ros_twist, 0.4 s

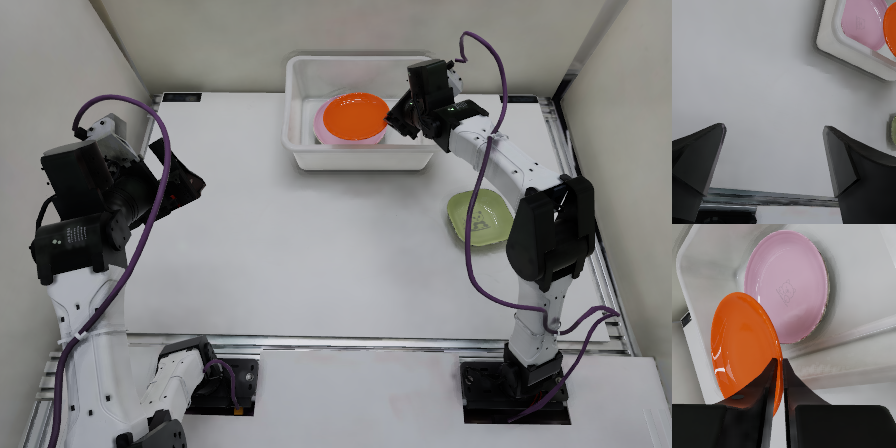R 529 -69 187, 76 17 -62, -32 -74 -59, 4. L 262 320 296, 81 -6 -59, 23 -88 41, 87. Camera -98 45 877, 46 1 -89, 1 -100 0

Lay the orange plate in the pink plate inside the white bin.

right_twist: {linear: {x: 0.102, y: 0.000, z: -0.059}, angular: {x: -0.06, y: -0.04, z: 0.13}}
right_gripper: {position: 0.000}
left_twist: {linear: {x: 0.000, y: 0.000, z: 0.000}, angular: {x: 0.00, y: 0.00, z: 0.00}}
left_gripper: {position: 0.087}
